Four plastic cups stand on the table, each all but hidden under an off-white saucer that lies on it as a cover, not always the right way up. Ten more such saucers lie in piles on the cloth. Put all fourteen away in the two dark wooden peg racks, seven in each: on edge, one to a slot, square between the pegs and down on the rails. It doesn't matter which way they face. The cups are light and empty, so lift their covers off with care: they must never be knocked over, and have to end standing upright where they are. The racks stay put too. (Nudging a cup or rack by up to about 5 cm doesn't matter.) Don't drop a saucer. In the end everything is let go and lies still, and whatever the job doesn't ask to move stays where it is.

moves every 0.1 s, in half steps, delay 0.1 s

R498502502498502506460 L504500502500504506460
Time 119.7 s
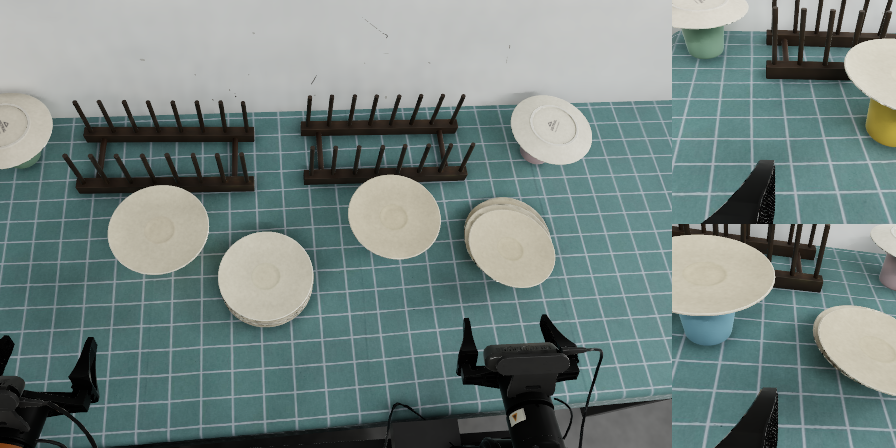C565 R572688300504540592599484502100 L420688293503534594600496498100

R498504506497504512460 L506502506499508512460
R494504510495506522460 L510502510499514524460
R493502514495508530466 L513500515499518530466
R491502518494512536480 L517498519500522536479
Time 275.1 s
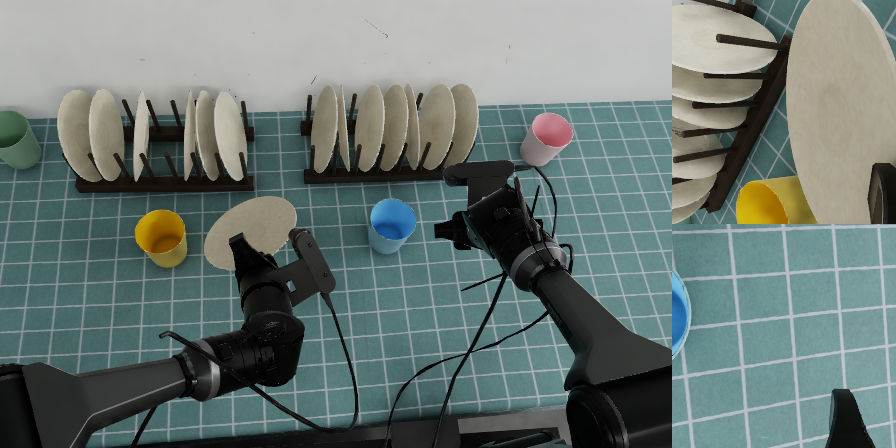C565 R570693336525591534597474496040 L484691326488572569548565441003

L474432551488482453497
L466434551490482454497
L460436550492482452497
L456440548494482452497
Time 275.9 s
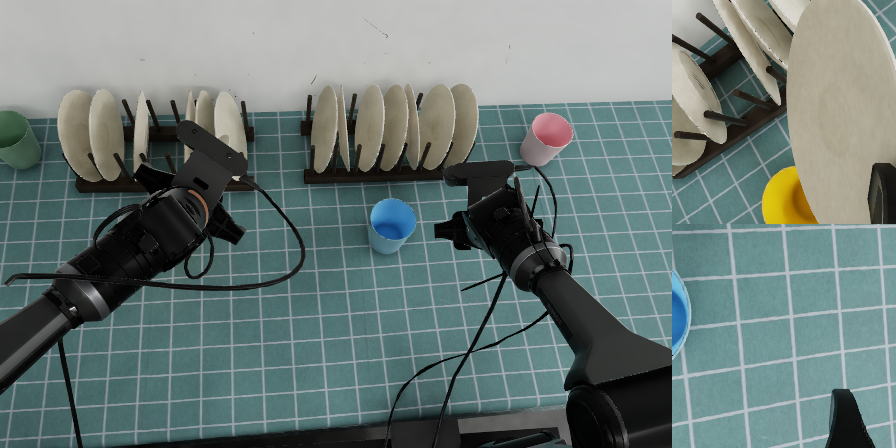C565 R570693336525591534597474496040 L465672340504582558585528455003

L454444554504480452497
L474456543508488462497
L472458547508488462497
L468458551510484462497
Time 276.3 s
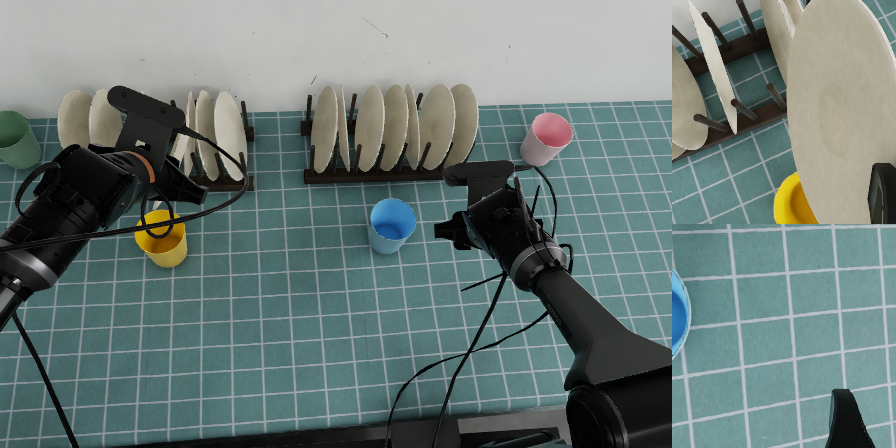C565 R570693336525591534597474496040 L455667346513582555594508467003

L474460547511486466497
L474464547511486468497
L476468545511488470497
L478468545511488470497
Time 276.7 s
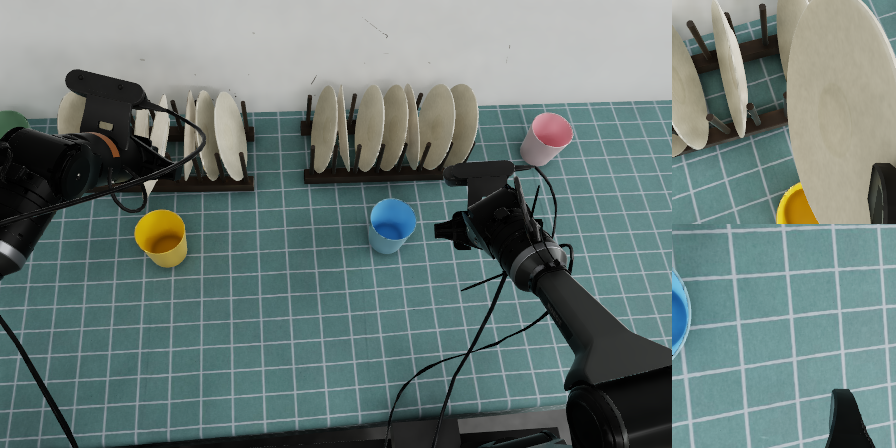C565 R570693336525591534597474496040 L448663350520580556597493476003

L482472545511490474497
L488476540513492481497
L490476536513492485497
L490478536513492485497
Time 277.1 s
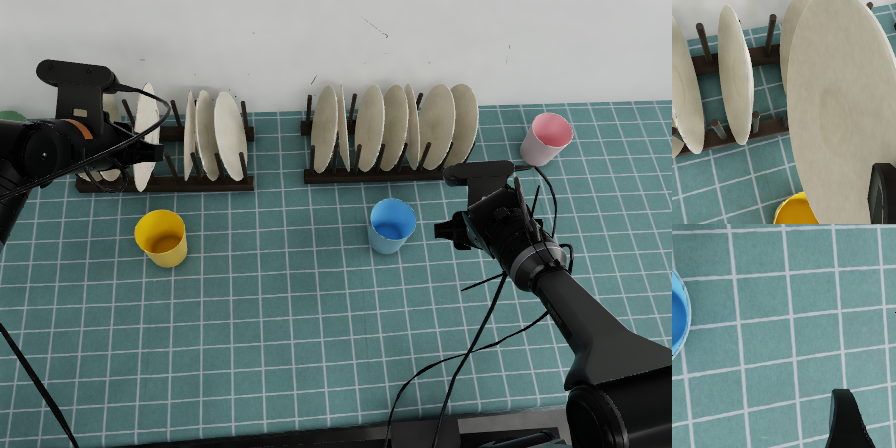C565 R570693336525591534597474496040 L445662352524579557597485480003

L490478536513492485497
L488478536513492485497
L488476536513492487497
L488476536513492487497
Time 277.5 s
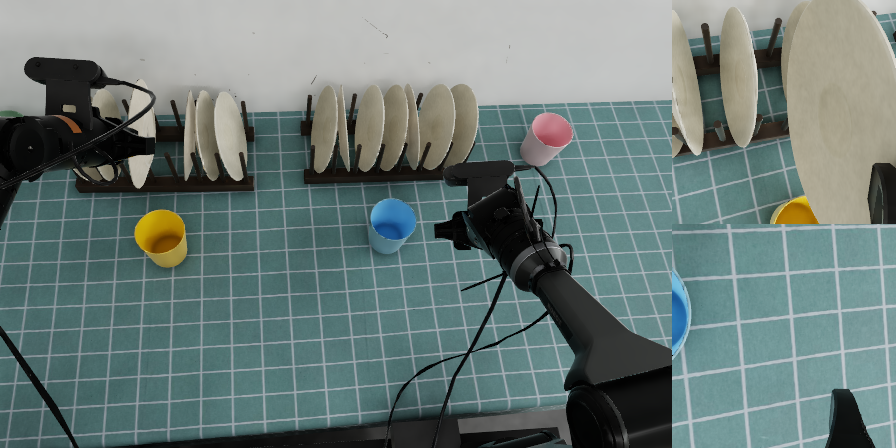C565 R570693336525591534597474496040 L442661354526578558597481483003

L495478532513494489497
L499482528510496490497
L501482526510496492497
L501482526510496492497
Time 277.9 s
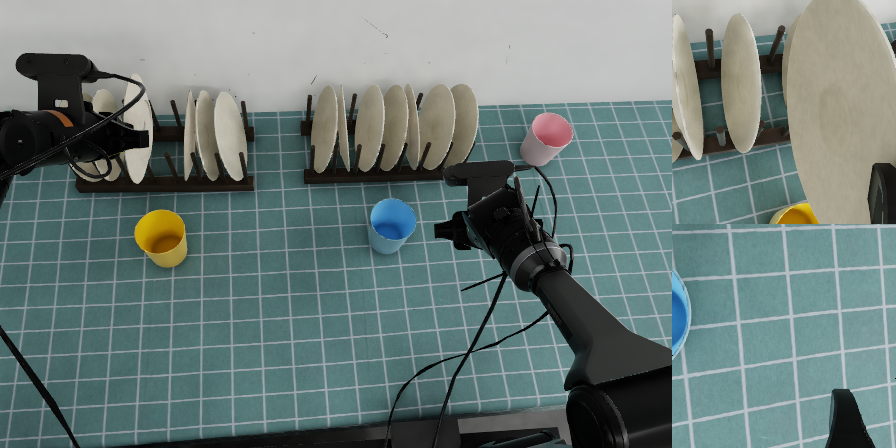C565 R570693336525591534597474496040 L442661355527577558596479483003

L499484524510496494497
L499486522510496494497
L501486520510496494497
L499488516508498496497
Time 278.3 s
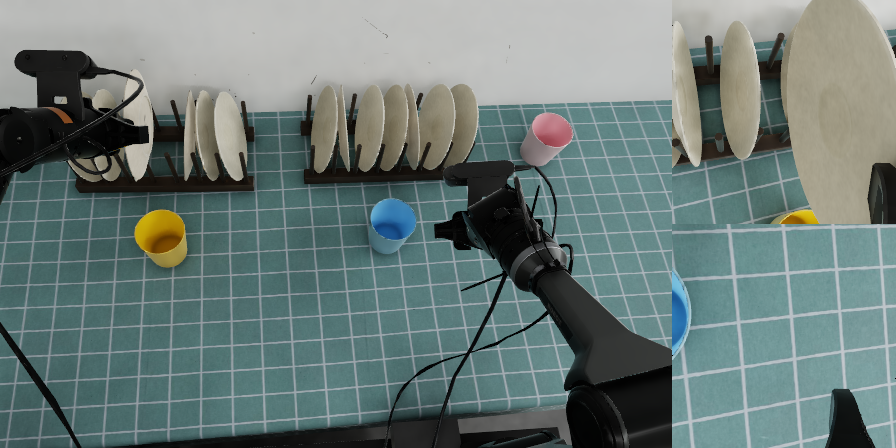C565 R570693336525591534597474496040 L442660357528575560596477484003

L500494510
L500498504
hold
hold
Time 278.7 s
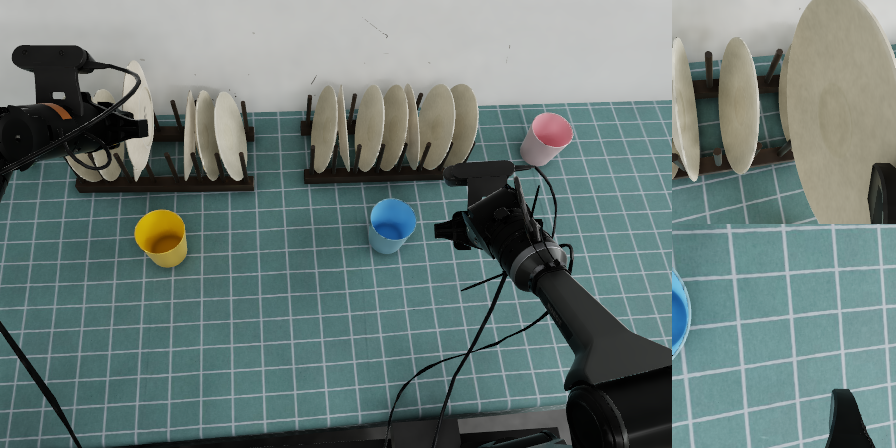C565 R570693336525591534597474496040 L442659358528573562596477484003

hold
L500516506498500500497
L497534514496500500497
L497548524494500500497
L497556530492500502497
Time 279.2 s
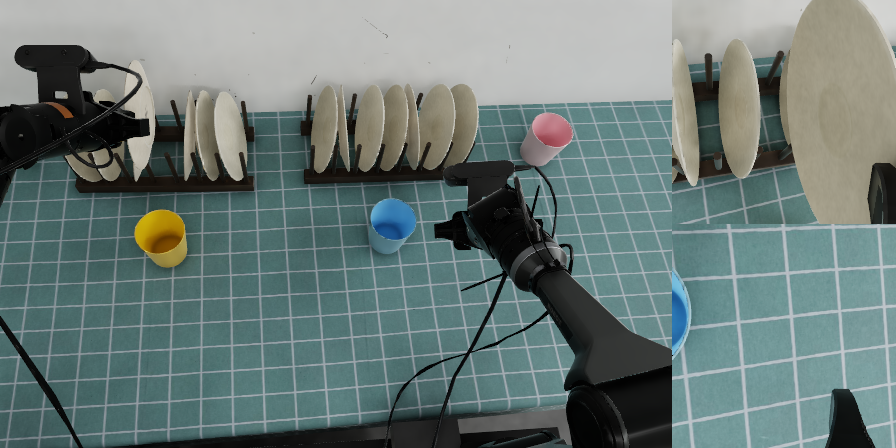C565 R570693336525591534597474496040 L442661360528573562596477484003

L498558536492500502497
L500556540492500504497
L498554542494500504497
L496554542494498504497
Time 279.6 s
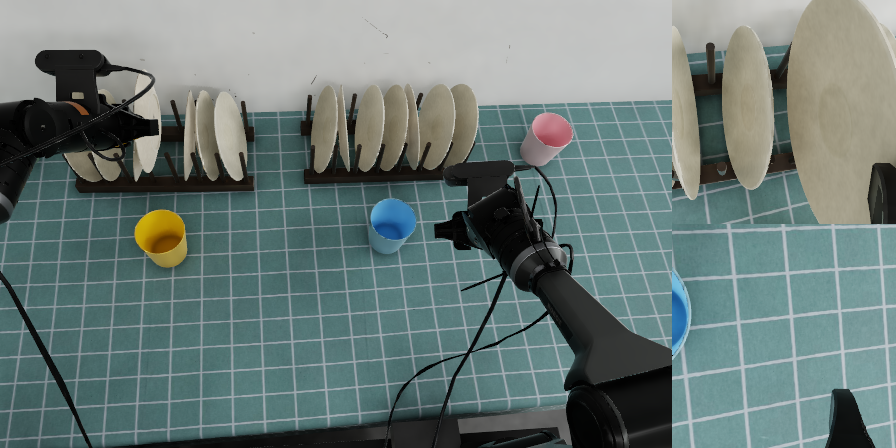C565 R570693336525591534597474496040 L441673367527577558596477486003

L494562540494500506497
L494564536494500506497
L495544524
L495538518
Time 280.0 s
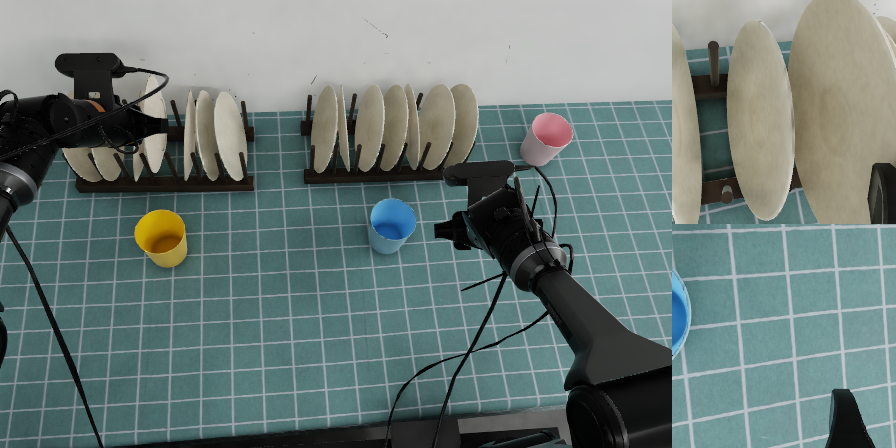C565 R570693336525591534597474496040 L441682372526579555597477487003

L495532514498500504497
L495532514
L498530510
L498524508498500502497
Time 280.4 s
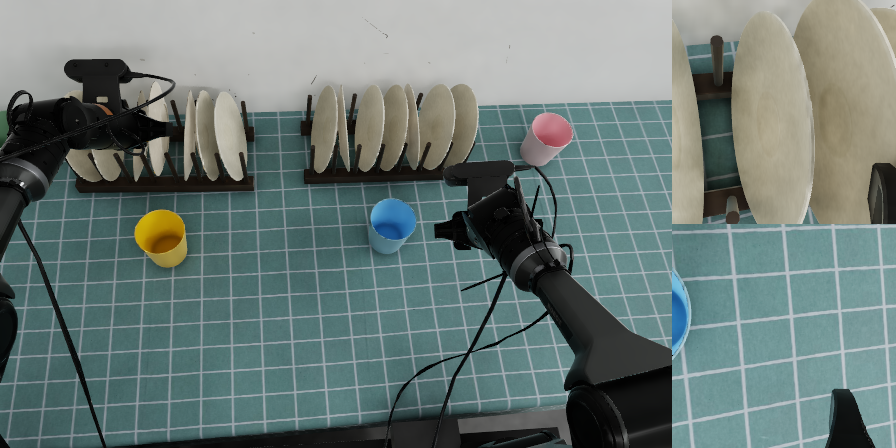C565 R570693336525591534597474496040 L441689375525581554597478487003

L498520506
L498518504496500502497
L498516504
L498516502
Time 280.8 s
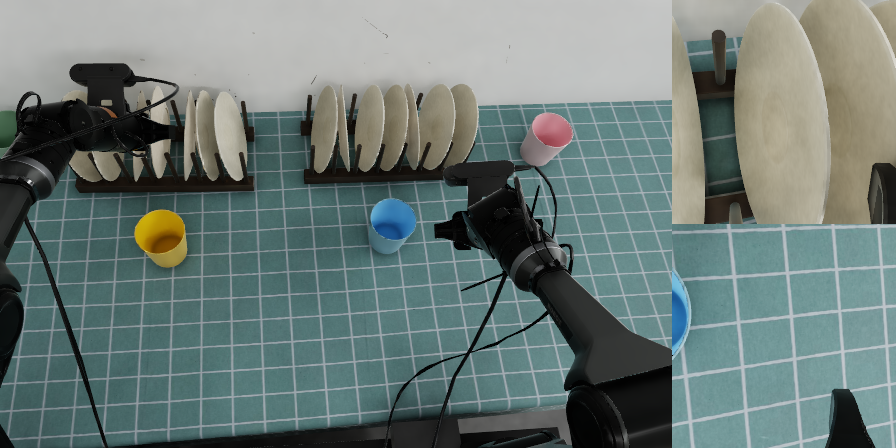C565 R570693336525591534597474496040 L441692376525581553597479488003

L498516502
L498514500
L498510498
L500506496
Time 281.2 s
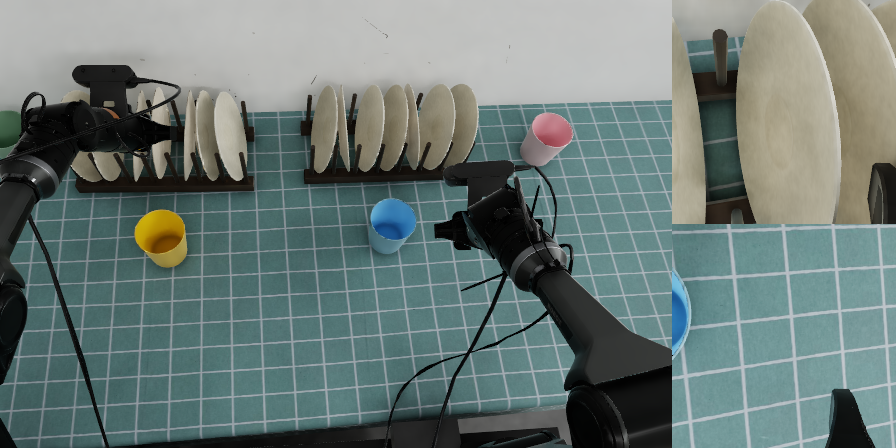C565 R570693336525591534597474496040 L441694377524581553597479488003

L500506494
L500506494
L500506494
L500502496
